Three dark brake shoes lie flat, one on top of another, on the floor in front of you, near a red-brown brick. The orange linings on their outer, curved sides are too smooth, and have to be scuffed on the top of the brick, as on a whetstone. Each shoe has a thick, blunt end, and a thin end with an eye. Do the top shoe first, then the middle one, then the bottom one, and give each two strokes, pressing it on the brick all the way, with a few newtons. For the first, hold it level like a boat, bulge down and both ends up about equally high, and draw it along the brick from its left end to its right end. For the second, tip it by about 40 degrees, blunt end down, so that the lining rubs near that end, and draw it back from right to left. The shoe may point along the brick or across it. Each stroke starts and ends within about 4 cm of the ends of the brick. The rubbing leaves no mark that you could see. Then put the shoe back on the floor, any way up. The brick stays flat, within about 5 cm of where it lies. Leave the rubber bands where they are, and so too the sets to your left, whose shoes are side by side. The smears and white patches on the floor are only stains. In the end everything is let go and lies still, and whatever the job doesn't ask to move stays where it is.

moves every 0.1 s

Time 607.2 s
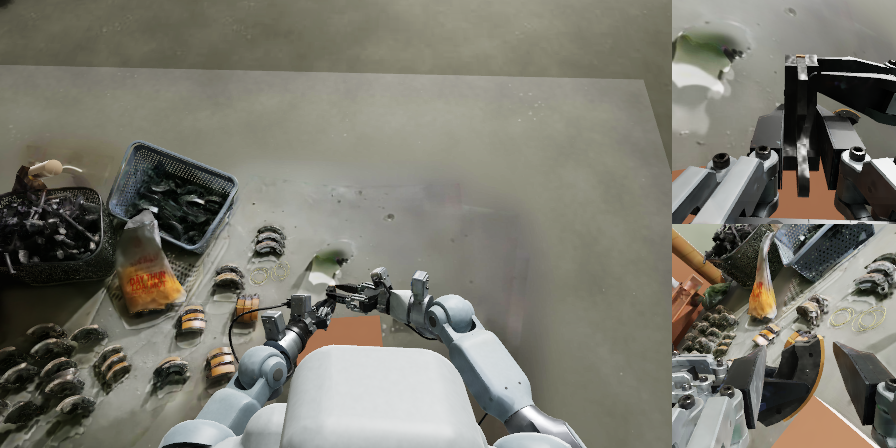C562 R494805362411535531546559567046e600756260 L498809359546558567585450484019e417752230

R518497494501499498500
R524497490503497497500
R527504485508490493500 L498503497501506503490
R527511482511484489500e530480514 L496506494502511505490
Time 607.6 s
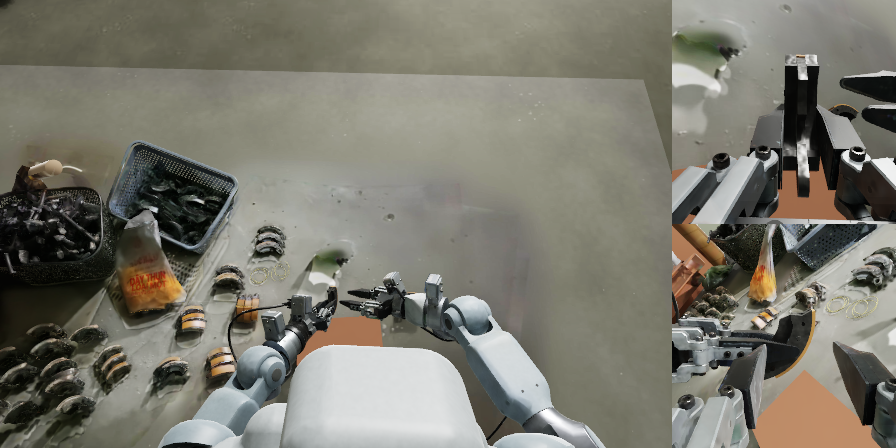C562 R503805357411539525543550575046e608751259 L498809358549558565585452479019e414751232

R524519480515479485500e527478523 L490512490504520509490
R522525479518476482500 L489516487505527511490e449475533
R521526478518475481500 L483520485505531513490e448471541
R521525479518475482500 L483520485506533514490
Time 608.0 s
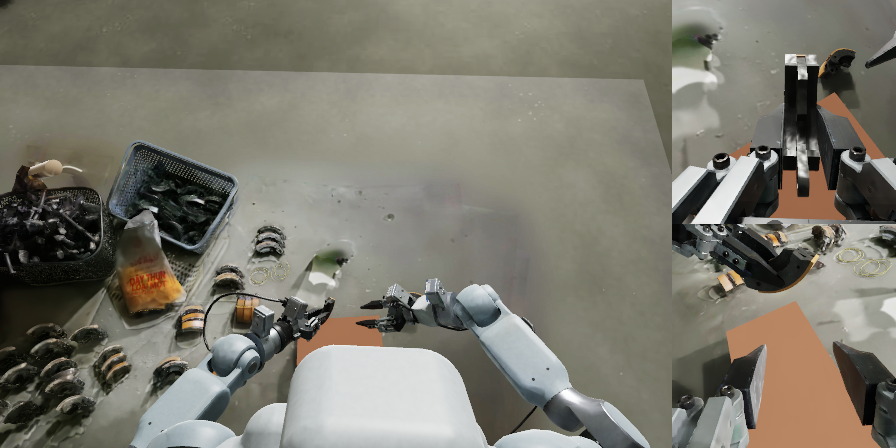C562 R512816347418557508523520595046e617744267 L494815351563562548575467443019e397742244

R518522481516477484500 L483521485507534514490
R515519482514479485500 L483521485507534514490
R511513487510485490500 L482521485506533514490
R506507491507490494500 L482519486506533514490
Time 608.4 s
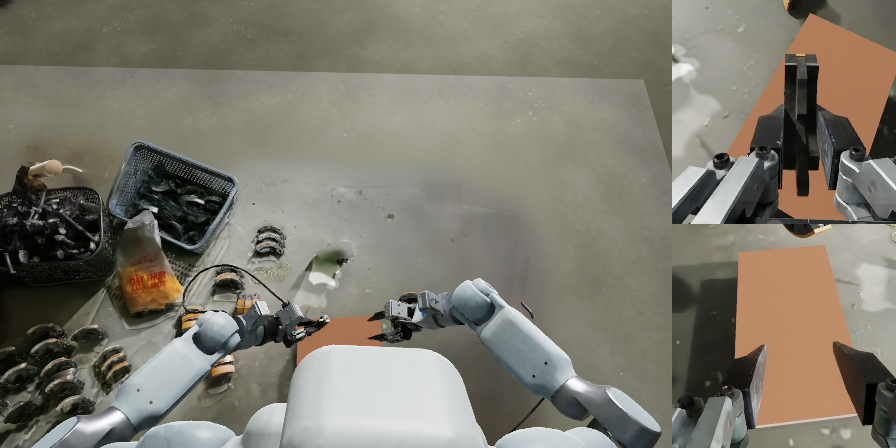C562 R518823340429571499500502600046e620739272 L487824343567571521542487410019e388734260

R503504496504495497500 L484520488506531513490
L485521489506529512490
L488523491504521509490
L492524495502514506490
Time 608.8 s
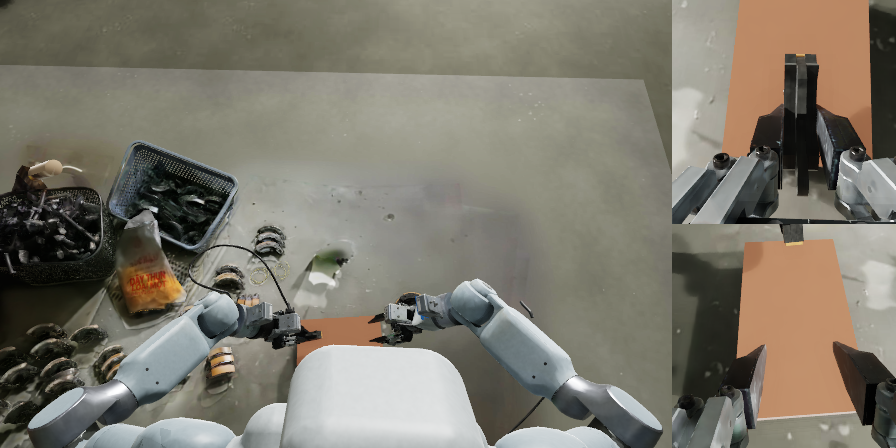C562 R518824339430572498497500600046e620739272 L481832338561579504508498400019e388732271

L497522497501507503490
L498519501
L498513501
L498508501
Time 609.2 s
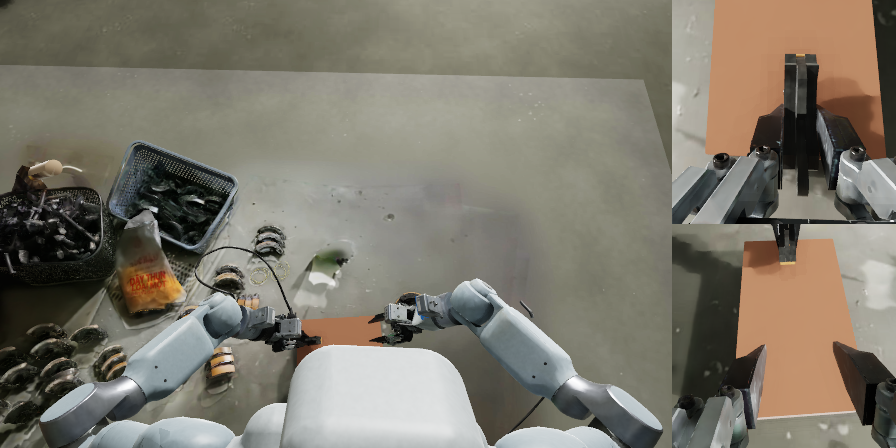C562 R518824339430572498497499600046e621739272 L481838337560580502504499400019e391734273

L499503502500500500518
L500501502500500500518
L500500501500500500516
L499501500500500500505
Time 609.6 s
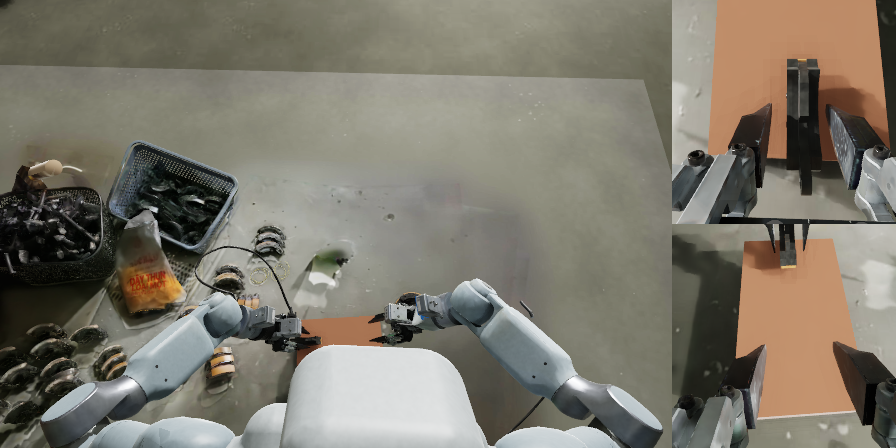C562 R518824339431572499497499600046e621739272 L481839338560580502504499400035e391734273

hold
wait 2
L496496500
L494490500
R493501499 L484480499500499498500
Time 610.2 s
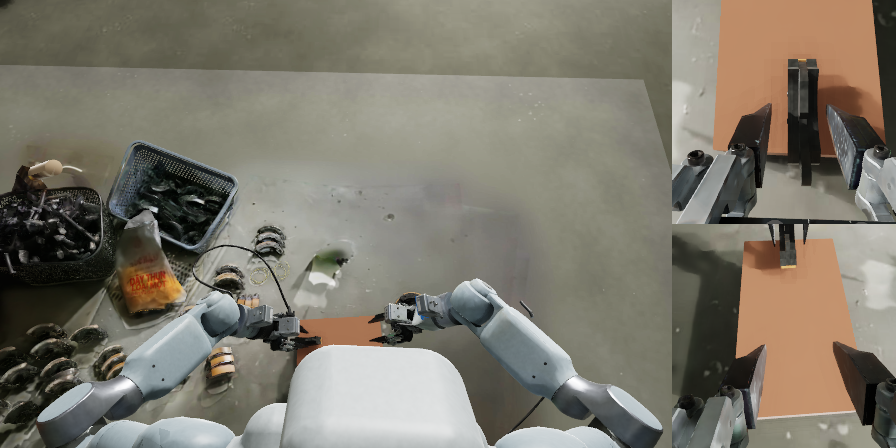C562 R518824340431572499497499600046e620739273 L479836338561580502504499400035e389733272

R486502499 L477473498500500495500
R472503497 L460475498501500489506
R462504497 L451478498501500483506
R453505496 L440489497500499481505e495495487
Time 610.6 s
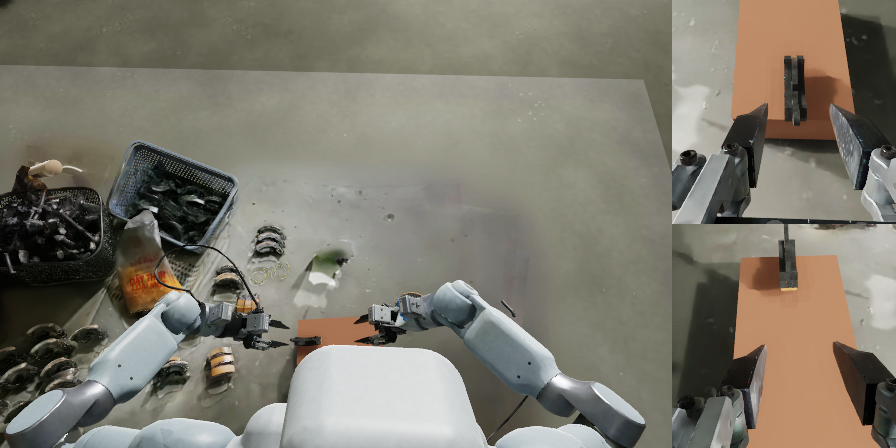C562 R507825339431572499497499600046e615743275 L466824337576565501502499400041e383726268

R450506496 L440494498501498480500e505509493
R454507496 L454500500500497486500
R460507496e471517505 L466503500499497492500
R474506498e479512502 L485500502500499496500
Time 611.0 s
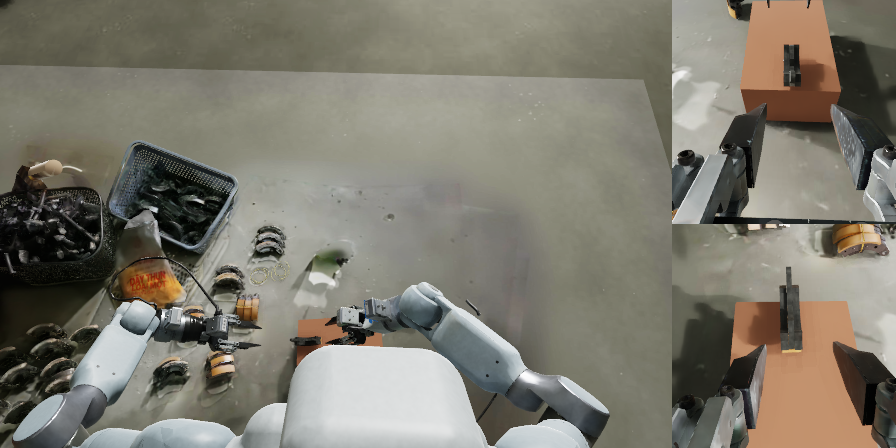C562 R489827339430572499496498600046e605749278 L451822336587549502503498400042e385729267

R482503498 L493502502
R494504500
R497502500
R500502499
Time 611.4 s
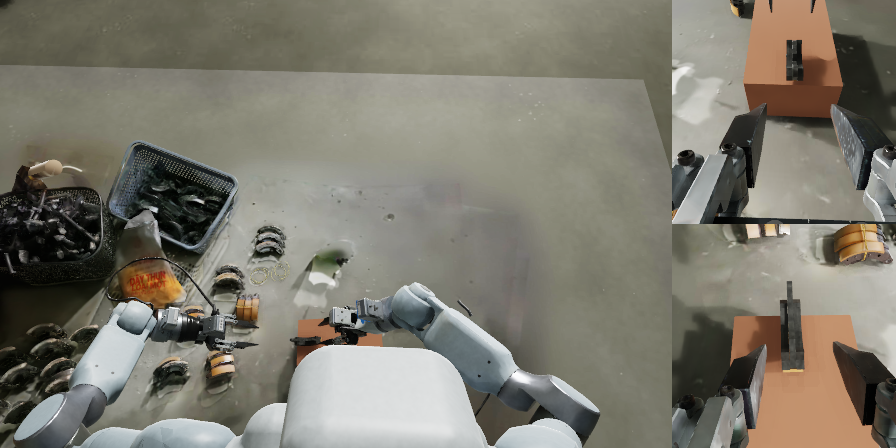C562 R486828339430572499497499600046e601751279 L450823337587549502504498400042e385729268

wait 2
R498506498
R495511498
R490519495
R487525494
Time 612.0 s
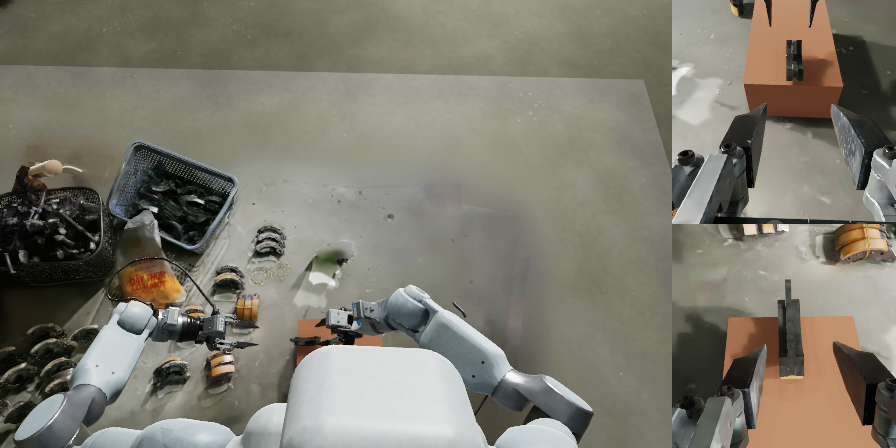C562 R483832339430572499497498600046e599752279 L450823337587549502504498400042e385729268

R486525494
R486522495
R489516497
R492512497
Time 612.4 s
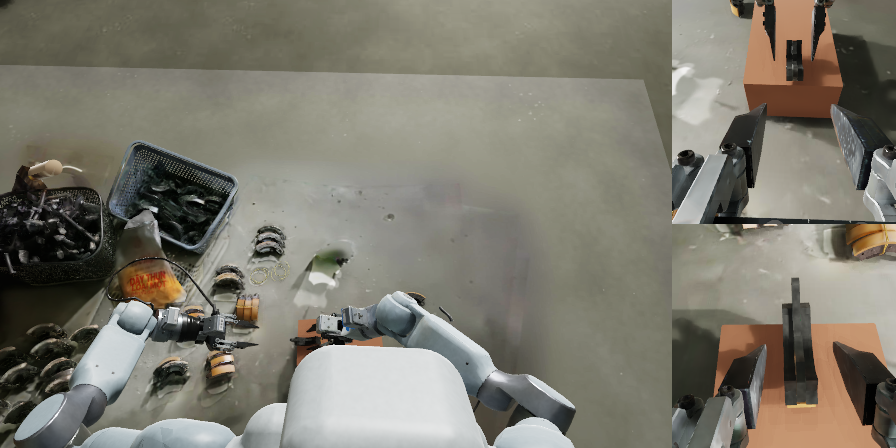C562 R478839337430572499497499600046e593755280 L450823337587549502504498400042e385729268

R497507498
R499504498
R500502499499500500460
R500502499499500500460
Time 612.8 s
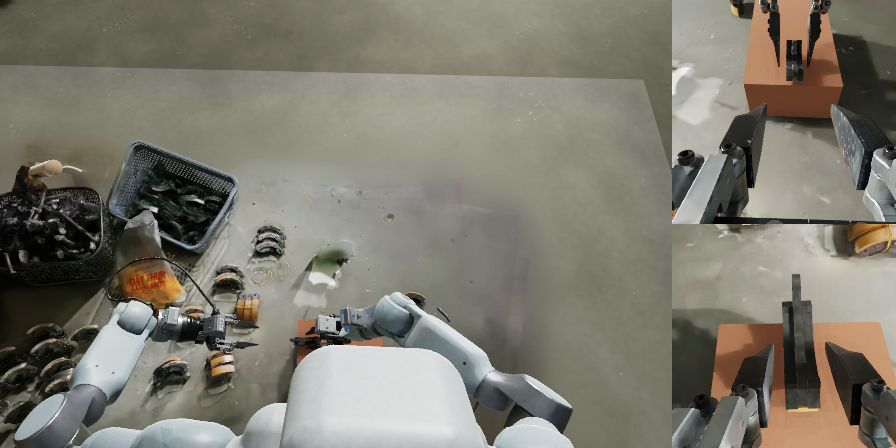C562 R477840337431572499497499600027e592755280 L450823337587549502504498400042e385729268

R500501499499500500465
R500501499500500500482
R500501500500500500482
R500500500500500500482
R500501499
R500501499
R500501500
R499500500
R500498499
R500496500
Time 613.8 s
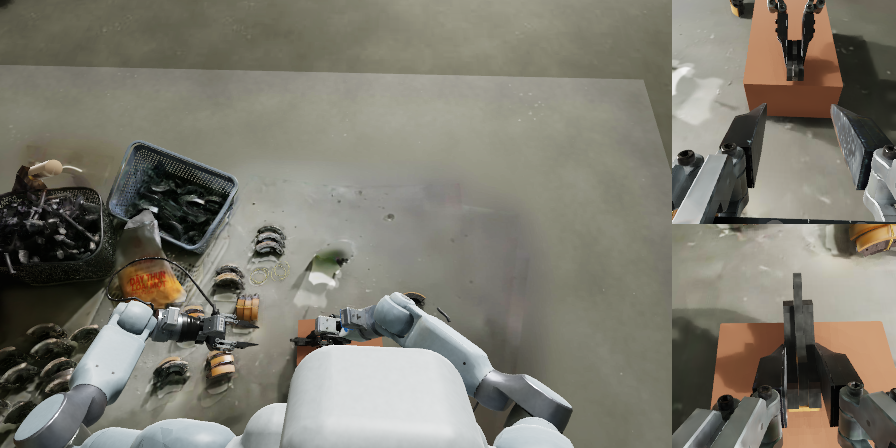C562 R478840337431572498497499600019e592755280 L450823337587549502504498400042e385729268

R498493500500500497490
R496490500500500495490
R491489500501500488490
R488492500502499482490
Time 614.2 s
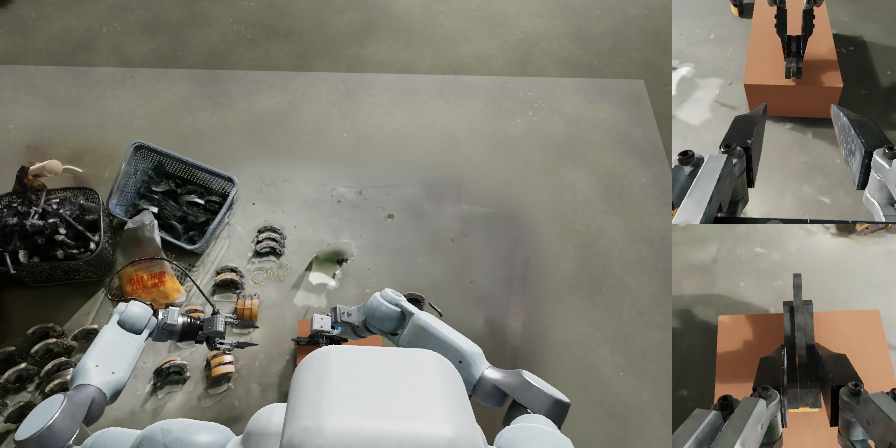C562 R478840337443582499498500600019e591754283 L450823337587549502504498400042e385729268

R485492498502498489490
R491497499501498496490
R503506500
R505507501
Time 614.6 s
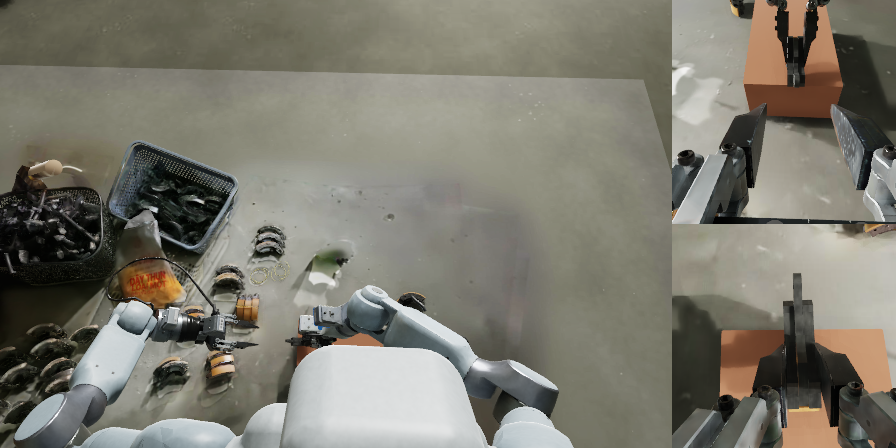C562 R476839337449586499496499600019e587754287 L450823337587549502504498400042e385729268

R509506501
R512506501
R517504501
R519503501
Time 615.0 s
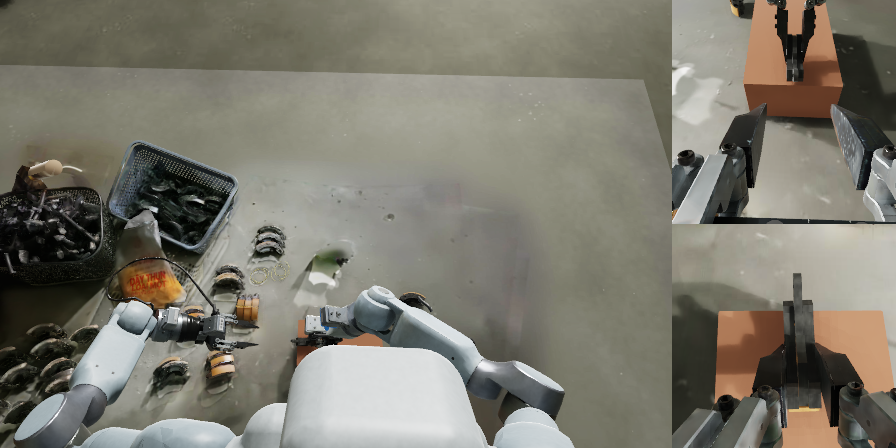C562 R480840337448586499495499600019e590753286 L450823337587549502504498400042e385729268

R523503502
R523502502
R524502502
R524502501
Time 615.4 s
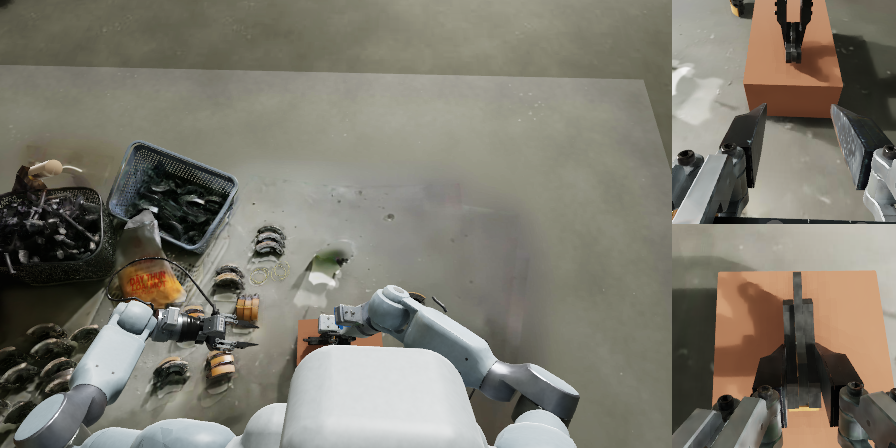C562 R488841338448586499496499600019e596751284 L450823337587549502504498400042e385729268

R524502501
R523502501
R523502502e512498490
R524502502e512498490
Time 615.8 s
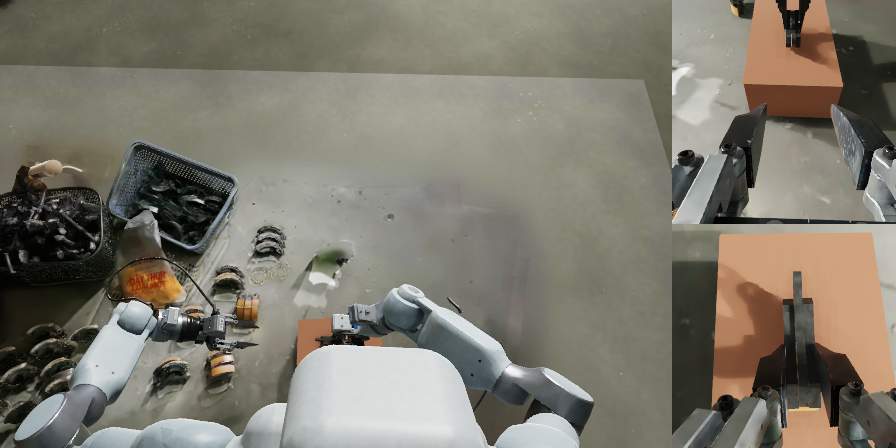C562 R496841338448586499495499600019e601750282 L450823337587549502504498400042e385729268

R524502502
R524502502
R524502501
R524502501
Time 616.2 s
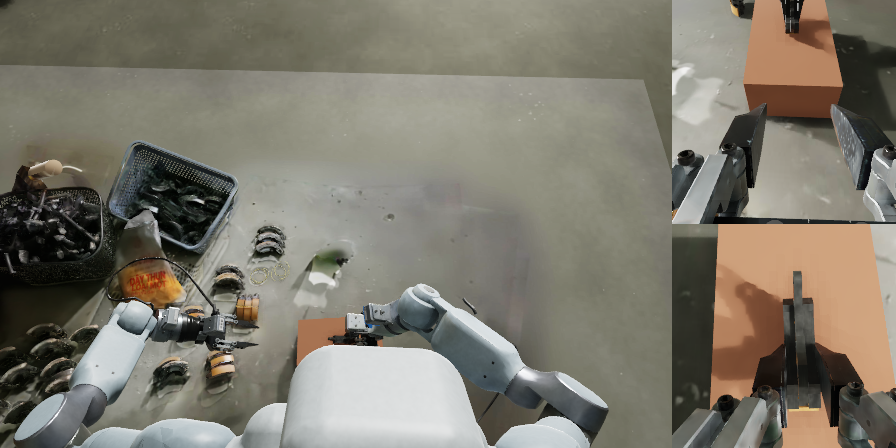C562 R504841339448585499495499600019e605748280 L450823337587549502504498400042e385729268

R524502501
R524502501
R524503501
R524503502
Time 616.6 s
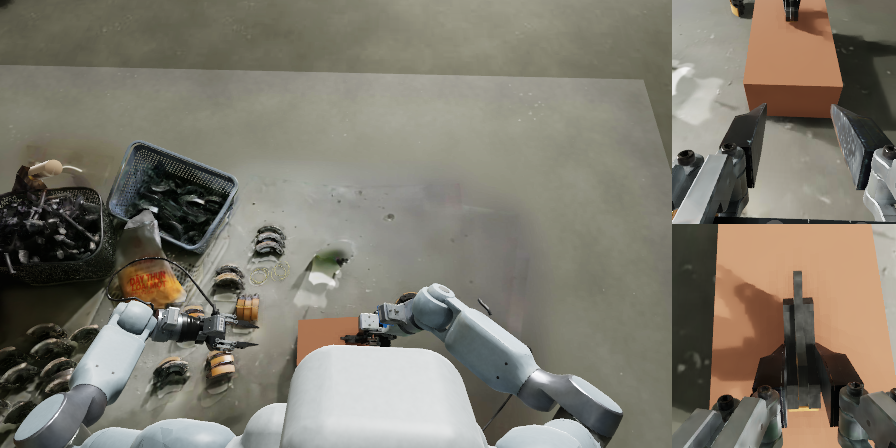C562 R512841339448585499495499600019e610746278 L450823337587549502504498400042e385729268

R525503502
R526503502
R525503501
R525503501
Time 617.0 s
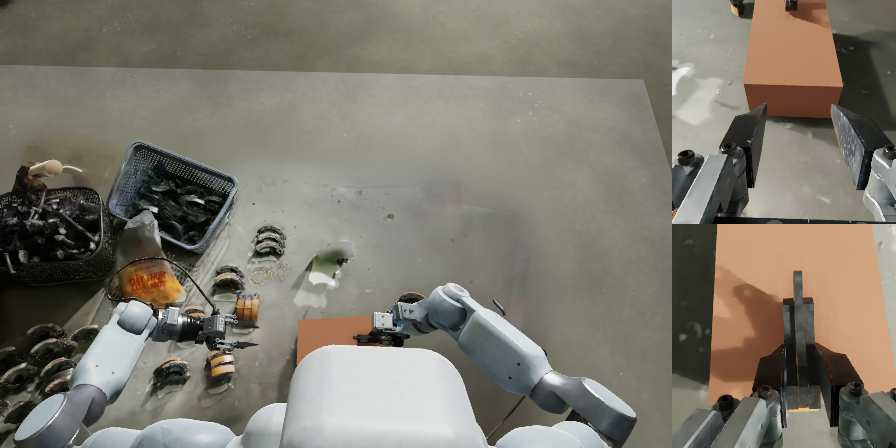C562 R520841339448585499495499600019e614743276 L450823337587549502504498400042e385729268

R523501501
R522499502
R515495501
R508492501500501502490
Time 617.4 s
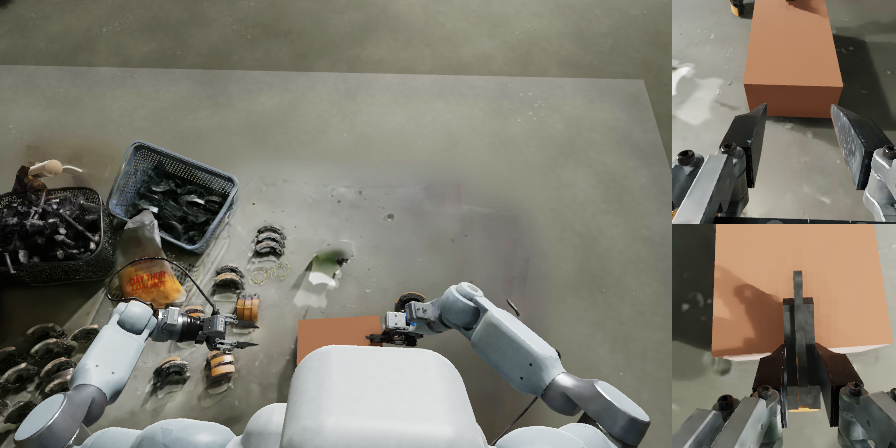C562 R528840339449586499496499600019e617741275 L450823337587549502504498400042e385729268

R493492500500501506490
R485495499499500509490
R486501499499500507490
R493506500499501504490
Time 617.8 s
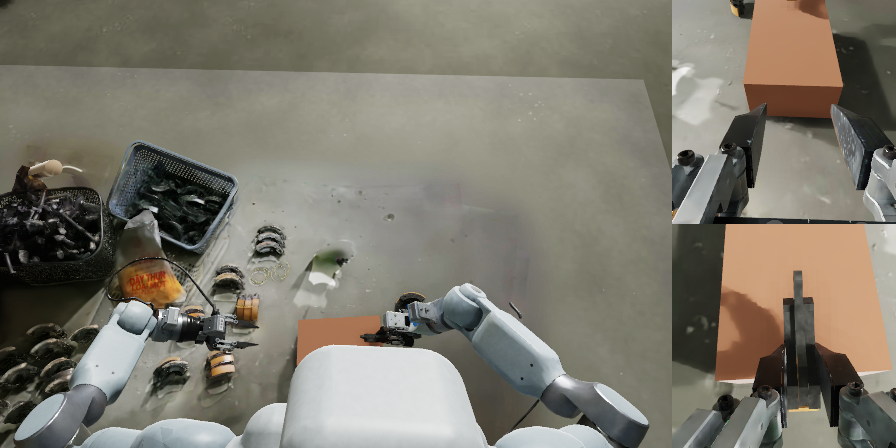C562 R523839339441581498496499600019e617742274 L450823337587549502504498400042e385729268

R497506500
R499505501
R499502501
hold
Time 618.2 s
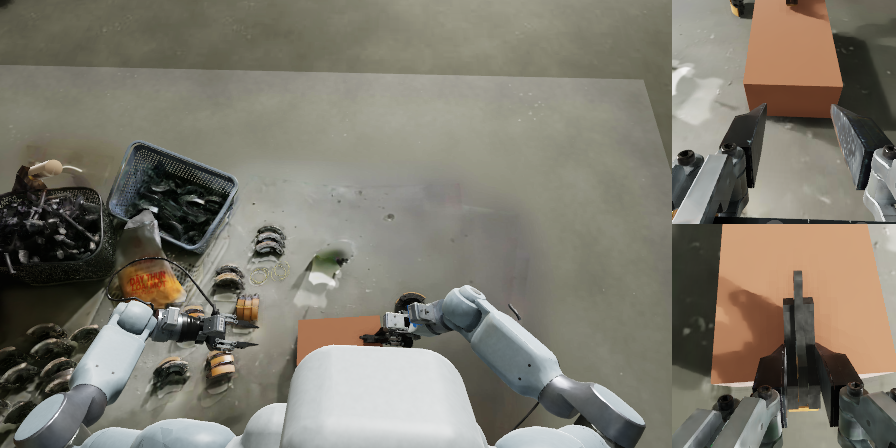C562 R523840339441580498496499600019e616742274 L450823337587549502504498400042e385729268

hold
hold
R499500500500500500518
R500500501500500500518
R500500501500500500516
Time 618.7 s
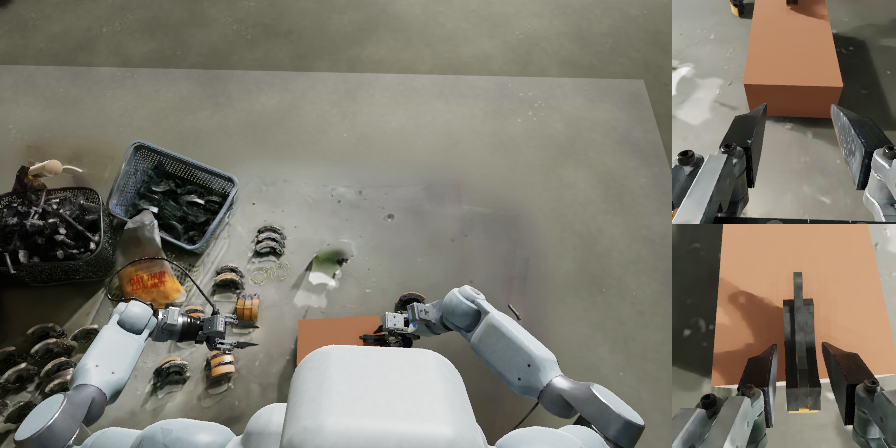C562 R523840339440580498496499600033e616743274 L450823337587549502504498400042e385729268

R500500501500500500506
hold
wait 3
R503495500 L508500501
R505491500 L517501501
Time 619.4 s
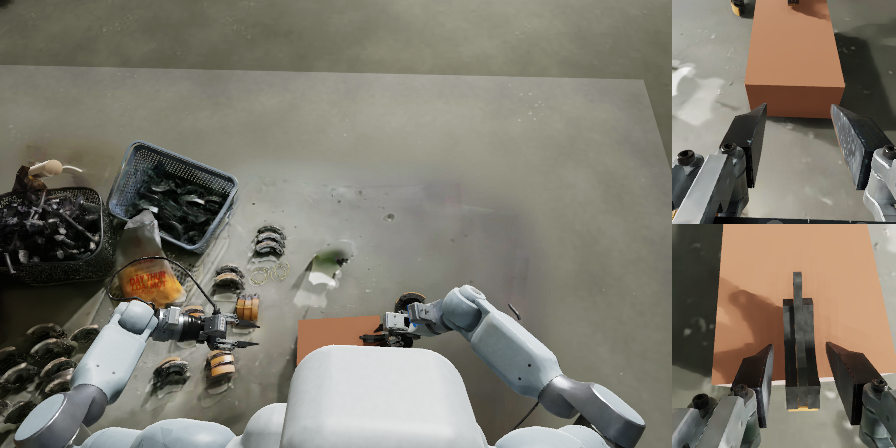C562 R523840339441580498496499600036e617742273 L451823337587549503504499400042e386730268

R511483501 L537501501
R515477501500500501500 L552503500
R527475503500501503506 L565502500
R536475503500501504506 L569502500
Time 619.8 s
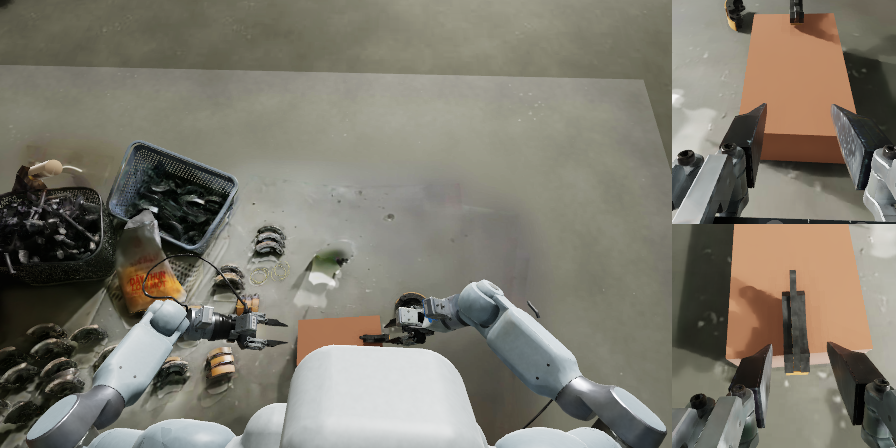C562 R532831340438579498497499600039e623737271 L471824338587550503504499400042e389734268

R548482502500500504500 L571501501e520523499
R552487502500500505500 L571501501e524525500
R551493503499501504500 L568500503
R548495502499501504500 L565502502
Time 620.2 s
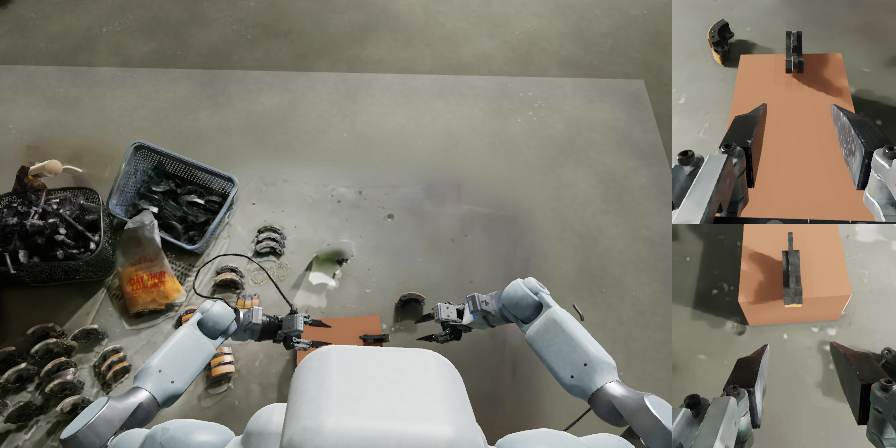C562 R550825340432574498496499600042e630730267 L499826338587550503504498400042e399743269

R532496501499501503500 L557506502
R524499501 L549508502
R510499499 L530509501
R504500499 L516508501
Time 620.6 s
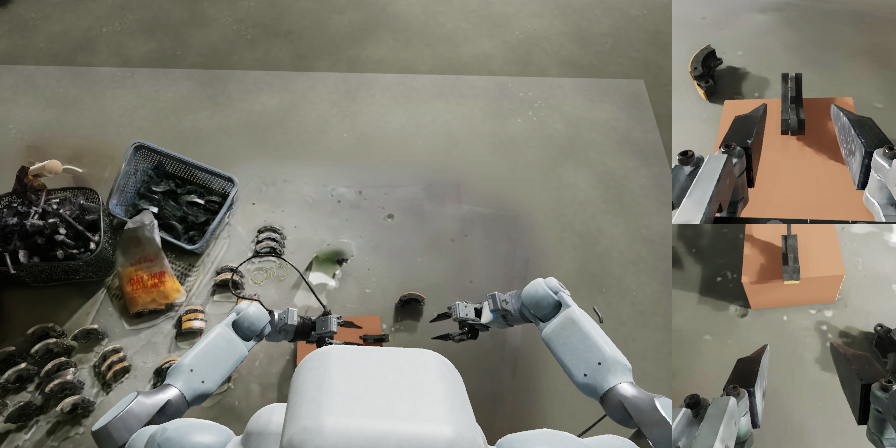C562 R558824340431573498497499600042e632727266 L516828338587549502503499400042e407749271

L504506501
L501503500
hold
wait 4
L504504501
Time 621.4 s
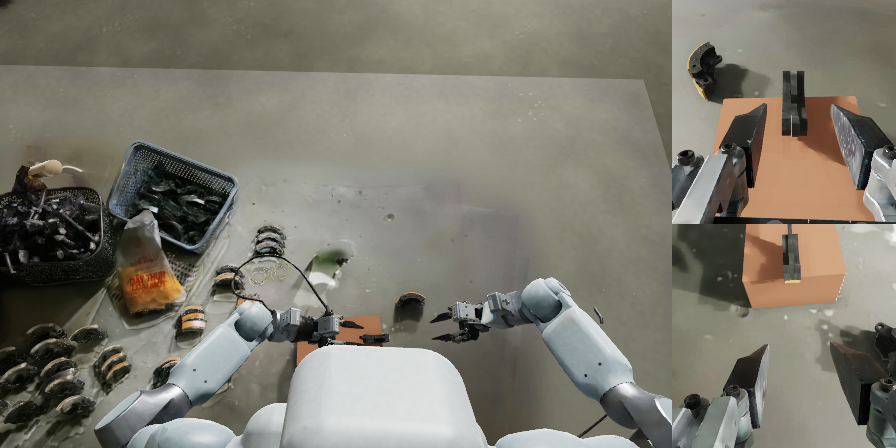C562 R558824340431573498497499600042e632727266 L517830338587549502504499400042e409750272

L508507502
L517511502500499500500
L523515503
L525515502
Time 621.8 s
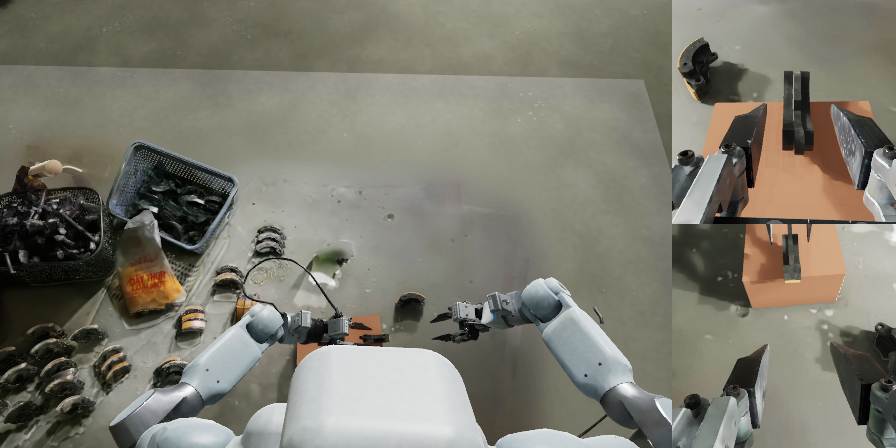C562 R558824340431573498497499600042e632727266 L523835339587550503505498400042e414753273

L522512503
L515509503
L511506501
L506503501
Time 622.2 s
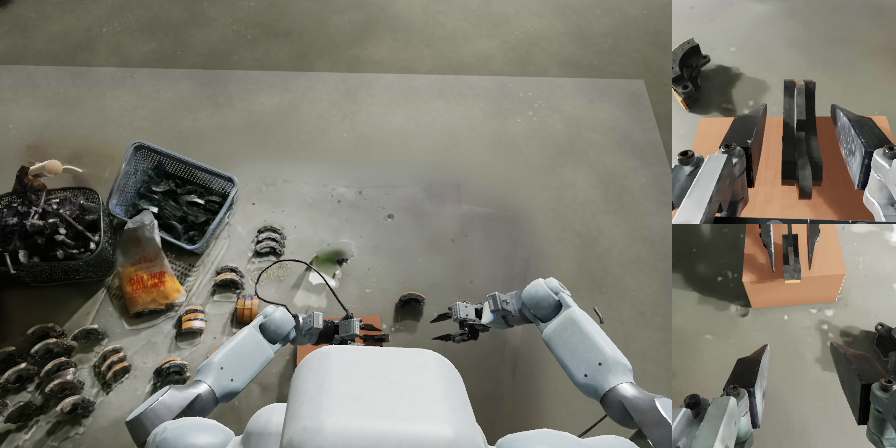C562 R558824340431573498497499600042e632727266 L529838339587550503505498400042e419755275

L503500501
L502499501500499500460
L501499501500499500460
L501498500501500499469
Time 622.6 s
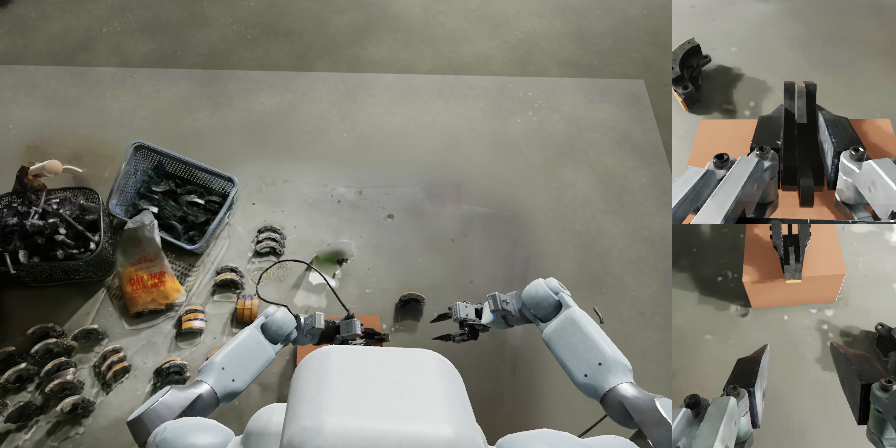C562 R558824340431573498497499600042e632727266 L530838339587550504505498400019e419755275

L501499500501500499482
L501499500500500500482
L501499500500500500482
hold
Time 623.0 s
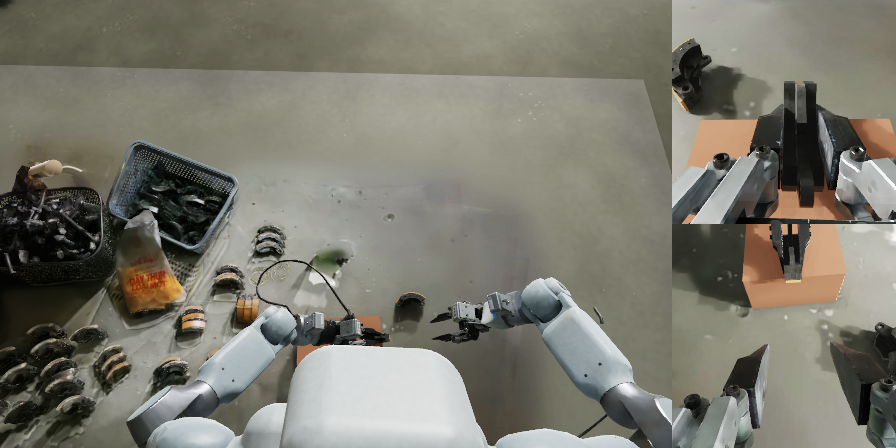C562 R558824340431573498497499600042e632727266 L530839339587550504505499400019e419755275

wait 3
L500497501
L500495500
L500493500500500504490
L499492501499500509490
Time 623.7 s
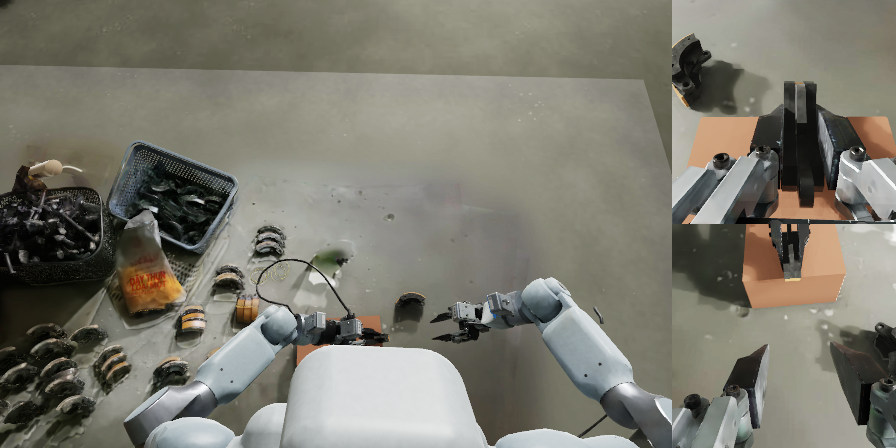C562 R558824340431573498497499600042e632727266 L529838339584554504506498400019e418755275

L501491500499501517490
L502491500499501523490
L505488501500502525490
L505489501500503525490
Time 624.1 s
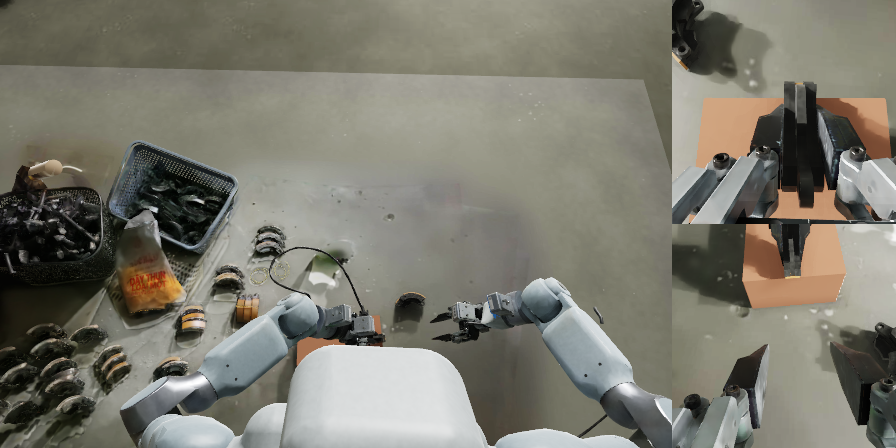C562 R558824340431573498497499600042e632727266 L526838339560580503506498400019e417753280

L506491500499502522490
L506493500499502520490
L503499500500502512490
L504501501500501503490e509503503
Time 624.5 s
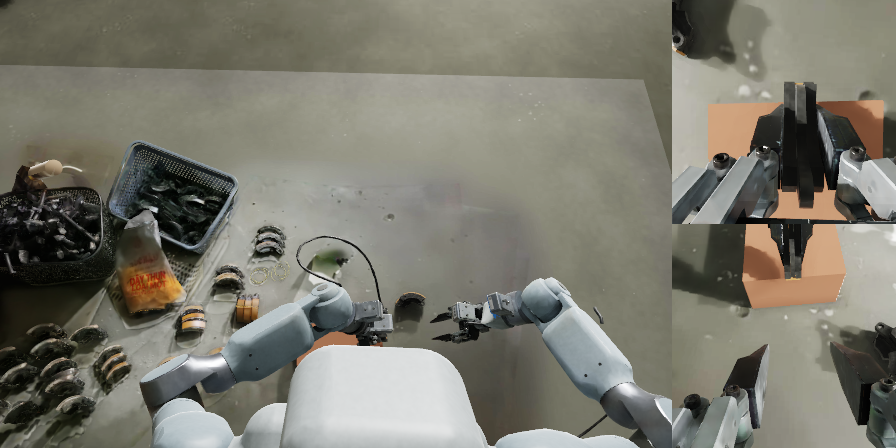C562 R558824340431573498497499600042e632727266 L528837339540592502505500400019e423752289

L495506499e503504493
L494506498
L490505499
L486505500
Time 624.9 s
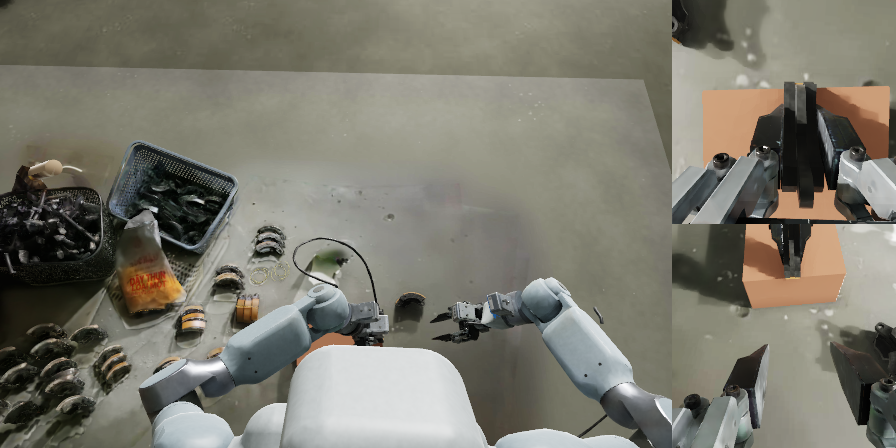C562 R558824340431573498497499600042e632727266 L525839339540592502505500400019e422753287

L482503499
L479502499
L476502499e488499488
L476502498e489499487
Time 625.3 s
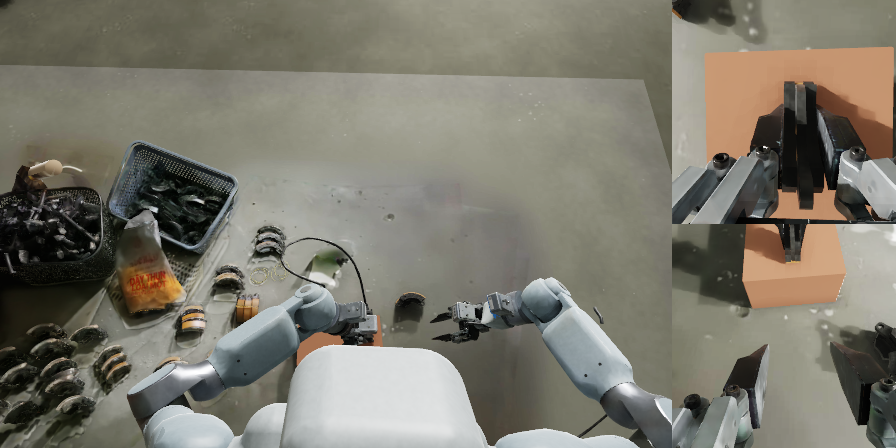C562 R558824340431573498497499600042e632727266 L518839339541591502504500400019e418752285

L476502498
L475502498
L475502498
L475502498
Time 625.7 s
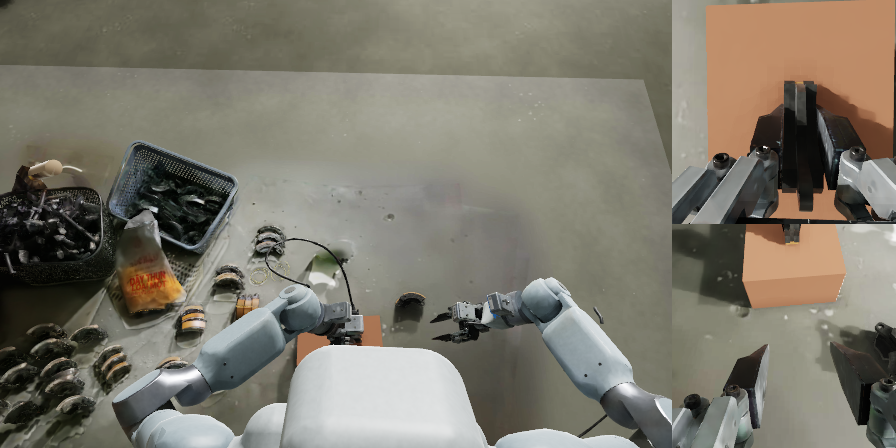C562 R558824340431573498497499600042e632727266 L510839339541591502505500400019e413750281

L475502498
L475502498e490497489
L476502498e491497488
L476502499
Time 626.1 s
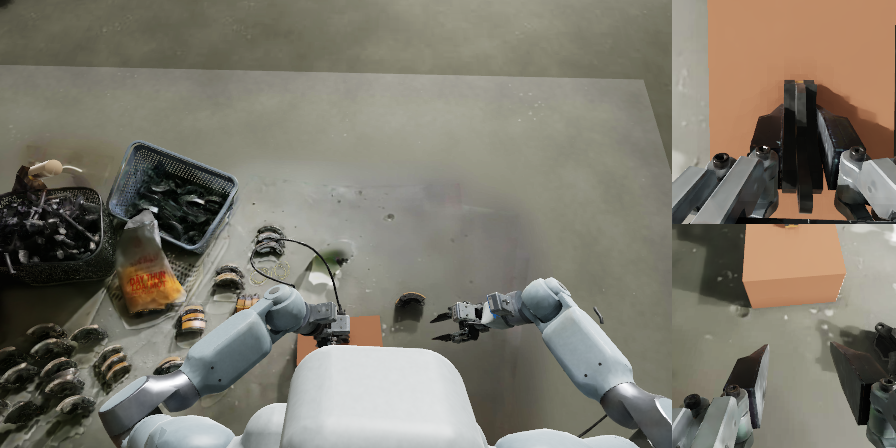C562 R558824340431573498497499600042e632727266 L502840339541591501504500400019e408748278

L475502499
L474502499
L475502498
L475502498
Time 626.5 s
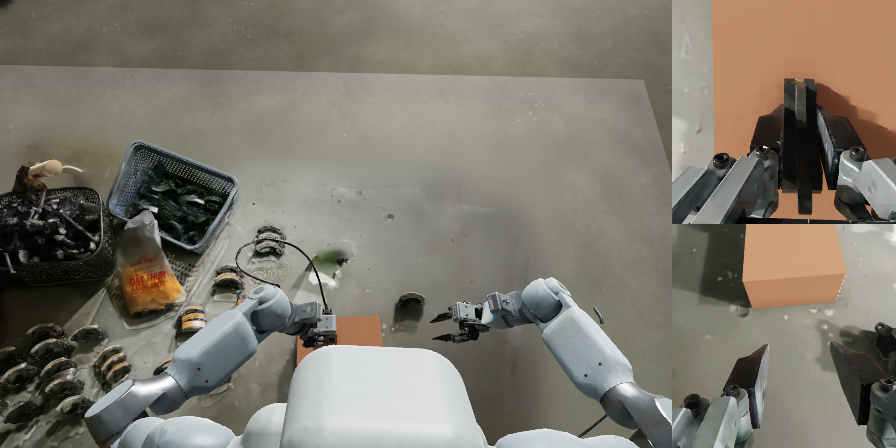C562 R558824340431573498497499600042e632727266 L493840339541591502505500400019e403745276

L475502498
L474501498
L475501498e491495490
L475502498e492495490
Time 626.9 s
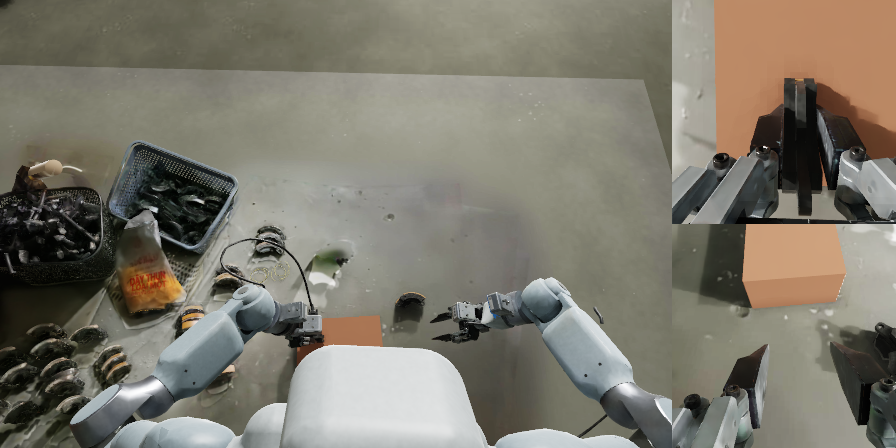C562 R558824340431573498497499600042e632727265 L485840339541591502505500400019e399743273

R500503505499510499540 L476502498
R500505510499520498540 L475502498
R500506510498527496540 L476501498
R498506512498532496530 L477499498
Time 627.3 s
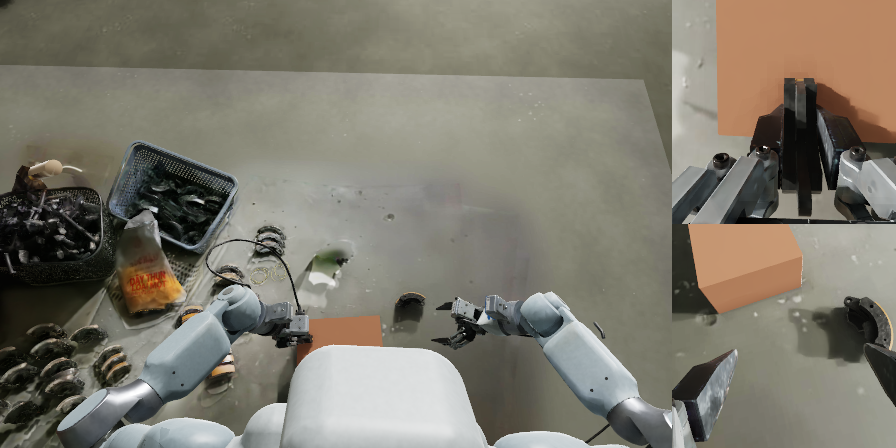C562 R559827346438576519530501596087e633726259 L477840339540591502505500400019e396740271

R496506512497531496519 L481494499
R495507510496527496509 L487489499
R495506513497523496500 L497484507502495498490
R495505514497521497500 L501483513503490496490
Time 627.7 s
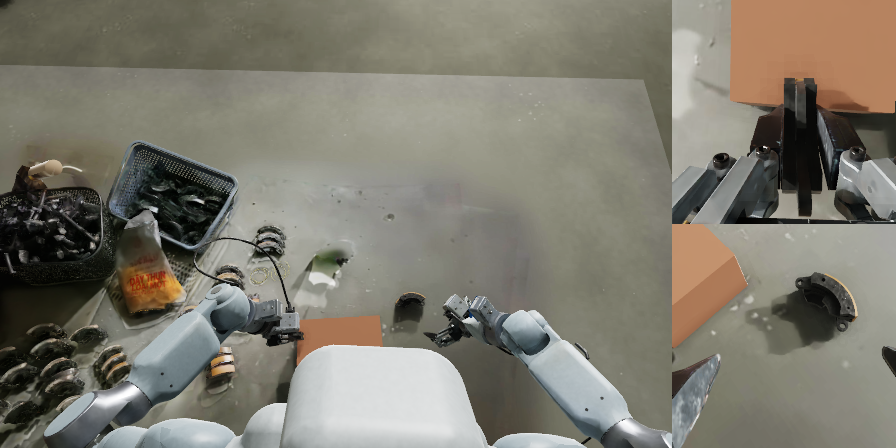C562 R559830352454581536564502577101e632729252 L473836341541591505510501400019e393738268

R496506515497516497500 L508489525505481493490
R496506516497511496500 L513496534507473491490
R497506517497506496500 L518499535507470490490
R498504520497502496500 L519499534506470489490
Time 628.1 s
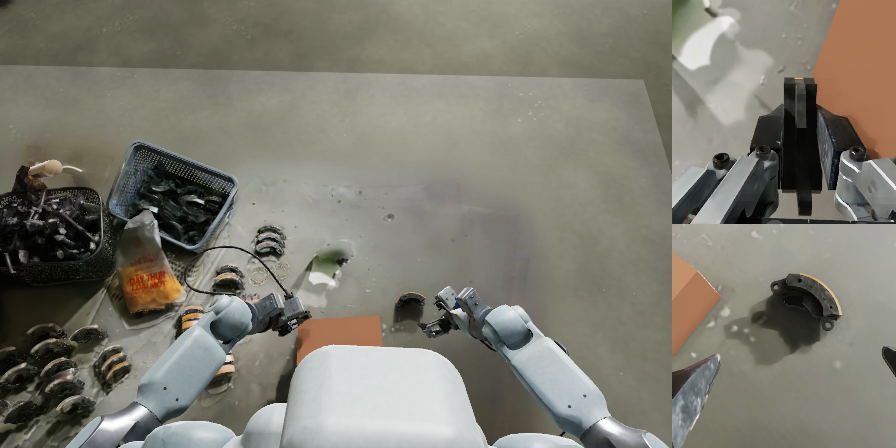C562 R559833358464586537574502567101e627735254 L479834355546584530546506411019e400745259

R501507519497497495500 L518498537507470489490
R500508519498494495500 L516499537507469489490
R501509519498490495500e498494538 L516501535507469489490
R500509518497487495500e499490542 L516501535507469489490
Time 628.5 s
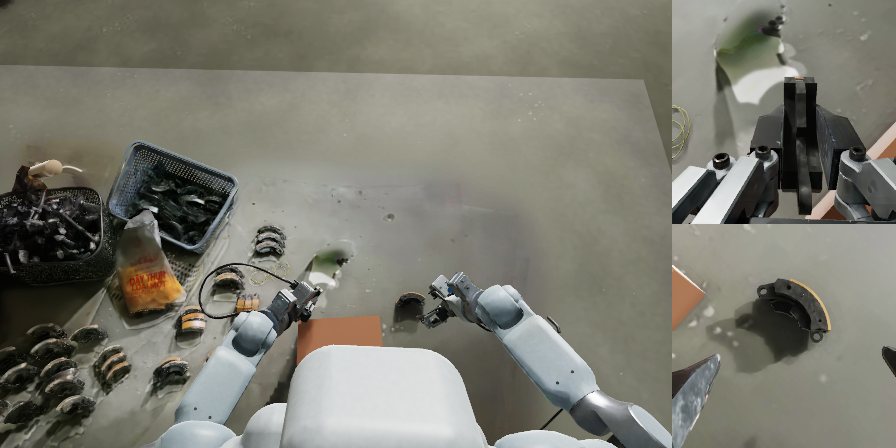C562 R558837364465589529566501575101e625736265 L487833371538573557580505441019e420757249

R503507516498489495500 L514504536506473490490
R503505513499493496500 L512508537505477491490
R500503506500496498500 L504520537502487495490
R500501503 L501530536500495498490e510505539
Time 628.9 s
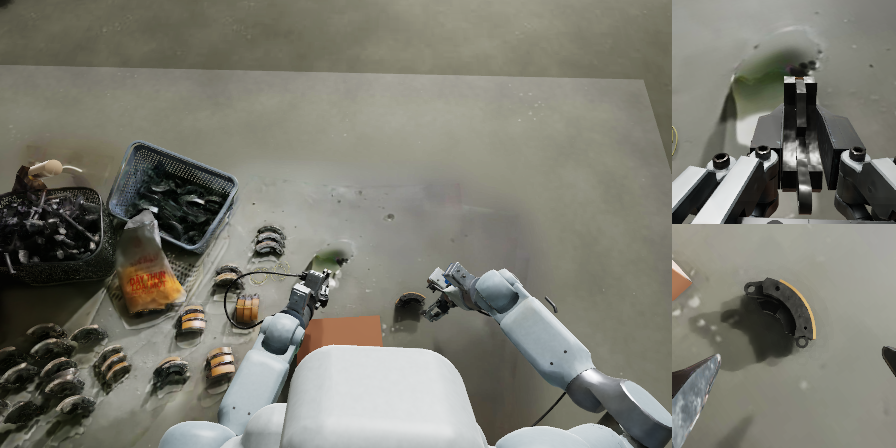C562 R559839367467591525559500580101e624734274 L492838385529566570593498463019e439764250

L495529527e496501536
Re503495506 L497524516
Re502495506 L499513507
L500504503
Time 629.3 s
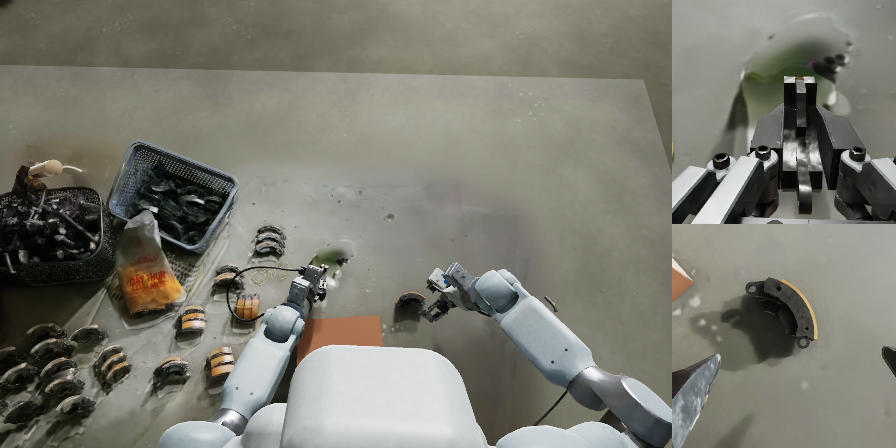C562 R559839367467591525559500581101e625733275 L490846391527566570593499464019e439764259

L503498502
L503498501
L503498501
L503498502
L503498502
L502498502
L502497501
L502498501
L502498501
L501498501
L501498501
L501499501
L501499501
L501498501
L501498501
L501498501
L501498501
L501498501
hold
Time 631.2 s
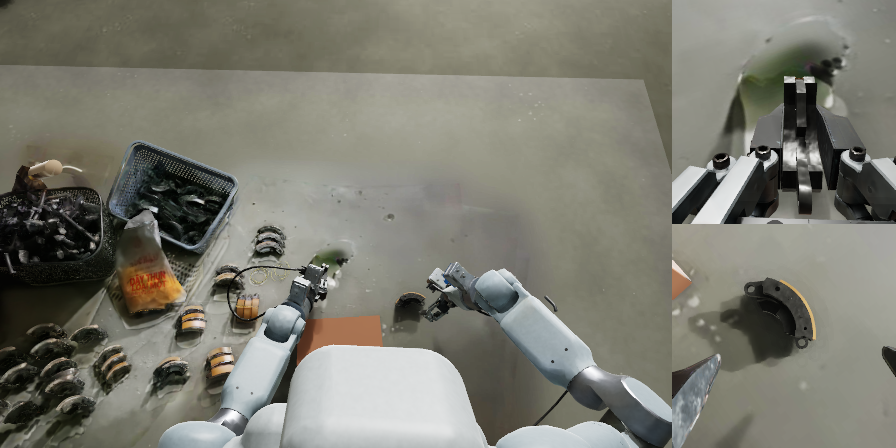C562 R559839368467591525559499581101e625733275 L491846391528566570593499464019e439764259

hold
hold
R499502501500500500460 L501504500
R499504501500500500460 L501508499
R497509502500500500460 L502515497
